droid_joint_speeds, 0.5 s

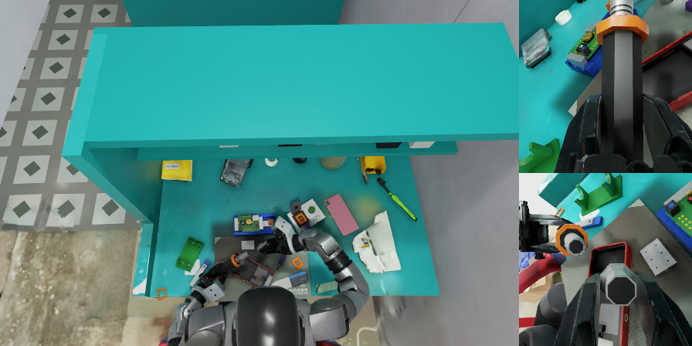R joints -30 -36 27 -8 48 58 40, 216 -6 104, -2 86 -51, 77 -31 -56, 24. L joints 36 27 0 -9 15 -34 -23, 156 125 68, 73 -58 -36, -68 -57 -46, 28. Camera 9 27 1188, 39 -2 -92, -3 -100 1

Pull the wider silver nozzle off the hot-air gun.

[-0.18, -0.03, 0.40, -0.26, -0.40, 0.17, -0.38, 0.86, 0.00, 0.00, 0.00, 0.00, 0.00, 0.00, 0.00, 0.86]
